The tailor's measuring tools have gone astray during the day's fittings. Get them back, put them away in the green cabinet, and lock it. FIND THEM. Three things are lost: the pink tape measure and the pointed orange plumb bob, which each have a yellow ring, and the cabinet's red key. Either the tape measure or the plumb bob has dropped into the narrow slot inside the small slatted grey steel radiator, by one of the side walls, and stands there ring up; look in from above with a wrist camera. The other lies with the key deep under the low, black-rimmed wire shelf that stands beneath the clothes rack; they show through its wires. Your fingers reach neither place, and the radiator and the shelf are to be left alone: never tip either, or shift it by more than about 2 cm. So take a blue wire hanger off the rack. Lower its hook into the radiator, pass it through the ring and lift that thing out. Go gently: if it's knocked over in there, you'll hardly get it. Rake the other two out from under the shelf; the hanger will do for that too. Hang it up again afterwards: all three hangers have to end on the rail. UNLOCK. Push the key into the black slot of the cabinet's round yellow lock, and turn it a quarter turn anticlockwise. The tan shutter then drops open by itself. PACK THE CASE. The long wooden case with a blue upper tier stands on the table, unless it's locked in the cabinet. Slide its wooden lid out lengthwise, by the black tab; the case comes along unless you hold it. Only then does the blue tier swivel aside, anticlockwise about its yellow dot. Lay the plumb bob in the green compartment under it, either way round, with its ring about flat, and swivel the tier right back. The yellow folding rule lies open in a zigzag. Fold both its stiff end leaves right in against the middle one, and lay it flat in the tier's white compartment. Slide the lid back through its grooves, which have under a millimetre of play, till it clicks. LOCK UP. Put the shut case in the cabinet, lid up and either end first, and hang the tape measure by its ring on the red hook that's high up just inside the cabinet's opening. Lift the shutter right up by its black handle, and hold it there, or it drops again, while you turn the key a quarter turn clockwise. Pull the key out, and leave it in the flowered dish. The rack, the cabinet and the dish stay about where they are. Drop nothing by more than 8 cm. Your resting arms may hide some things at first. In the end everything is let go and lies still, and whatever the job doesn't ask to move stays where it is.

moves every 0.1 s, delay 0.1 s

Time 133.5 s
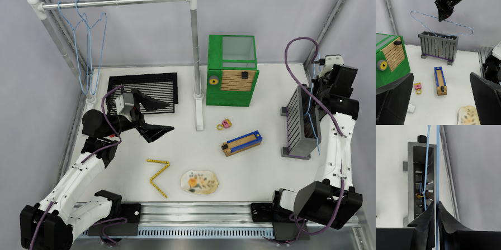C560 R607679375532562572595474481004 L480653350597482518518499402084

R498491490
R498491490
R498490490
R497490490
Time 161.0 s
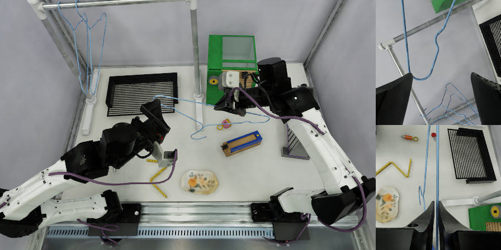C560 R512661356410540518510477597004 L472652349556536575459590487086

L512484498509505495500
L509484498507504494500
L505483499506503493500
L504485499505502493500
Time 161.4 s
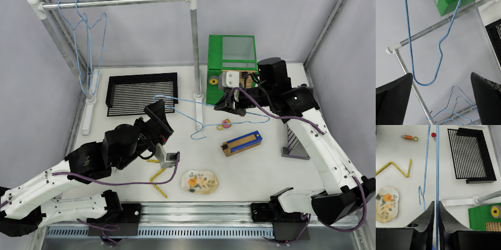C560 R512661356410540518510477597004 L475652349558534574458590492086

L503486499504502494500
L503486498504502494500
L501487499503502494500
L501490499502501495500
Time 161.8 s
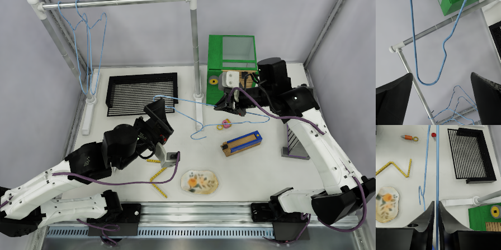C560 R512661356410540518510477597004 L475650349559530575460591495086

L501494499501501497500
L503499499
L502502500
L501503500
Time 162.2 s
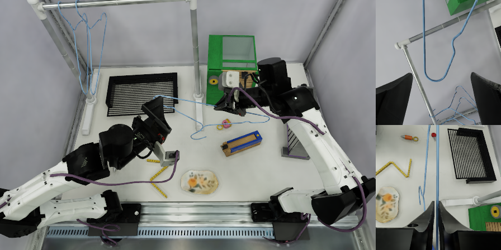C560 R512661356410540518510477597004 L475647349561526575464593497086

L501503500
L501503500
L501503500
L501503500
L500503501
L500502501
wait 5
L506503509
L511505516
L512505518
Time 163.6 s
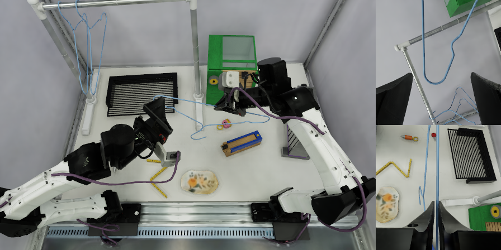C560 R512661356410540518510477597004 L476648349562528574463593496086

L512501519
L512499515502500498500
L509493513503500497500
L507493512503500497500
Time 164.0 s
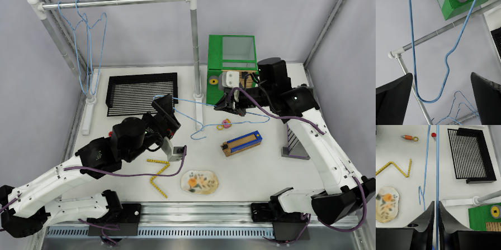C560 R512661356410540518510477597004 L480652354560531573460591494086

L506493511503499497500
L505493511502499496500
L505493510502499496500
L505493511502499496500
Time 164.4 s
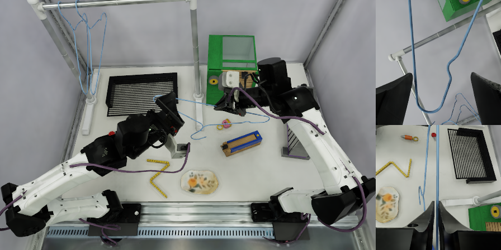C560 R512661356410540518510477597004 L482653357560531573459591495086

L504493510502499496500
L502491507503499496500
L500490505503499496500
L499491504503499497500
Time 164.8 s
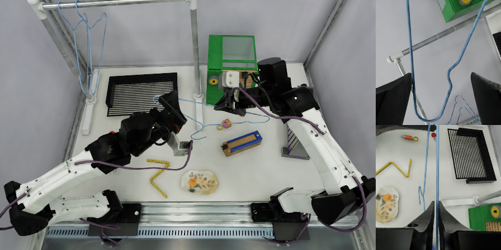C560 R512661356410540518510477597004 L484654359560531573460591494086

L499492504502499497500
L499493504502499497460
L499494503502499498460
L499495502501500498460
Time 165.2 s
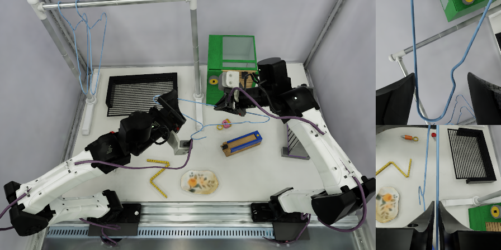C560 R512661356410540518510477597004 L484652359561528574462592496064

L498500501500500500460
L498500501500499500460
L498500501500499500460
hold
